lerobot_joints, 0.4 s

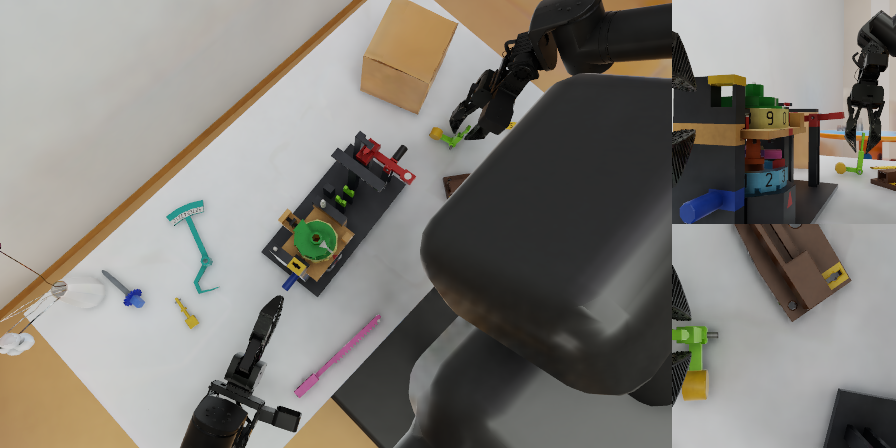R joints 2 -64 41 -84 24 -15 38, 234 -369 60, 3 28 -96, 93 34 12, 24. L joints -12 45 -68 -52 -79 -20 76, 245 172 146, 39 -92 1, 1 -1 -100, 29. Camera 140 119 1049, 14 -14 -98, -70 -71 0
{"right_j1.pos": 2.5, "right_j2.pos": -63.7, "right_j3.pos": 40.7, "right_j4.pos": -84.5, "right_j5.pos": 24.4, "right_j6.pos": -14.8, "right_j7.pos": 38.2, "right_grip.pos": 25, "left_j1.pos": -11.6, "left_j2.pos": 44.7, "left_j3.pos": -67.6, "left_j4.pos": -51.7, "left_j5.pos": -79.3, "left_j6.pos": -19.8, "left_j7.pos": 75.7, "left_grip.pos": 31}

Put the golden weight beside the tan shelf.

{"right_j1.pos": 1.6, "right_j2.pos": -62.1, "right_j3.pos": 41.2, "right_j4.pos": -82.7, "right_j5.pos": 25.4, "right_j6.pos": -15.2, "right_j7.pos": 38.3, "right_grip.pos": 23, "left_j1.pos": -11.6, "left_j2.pos": 44.7, "left_j3.pos": -67.6, "left_j4.pos": -51.7, "left_j5.pos": -79.3, "left_j6.pos": -19.8, "left_j7.pos": 75.7, "left_grip.pos": 31}
